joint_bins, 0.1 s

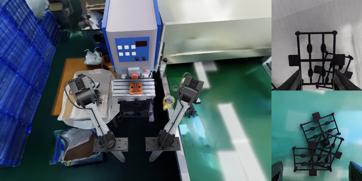R joints -30 132 65 -19 26 47, 283 -406 64, -15 -42 -89, -96 -15 24, 83. L joints 27 127 77 -35 8 42, 370 325 115, 14 -8 -99, -26 -96 4, 40. Camera -180 -4 1106, 52 1 -85, -1 -100 -1

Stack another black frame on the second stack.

128 128 128 128 128 128 215 129 123 120 129 129 136 86
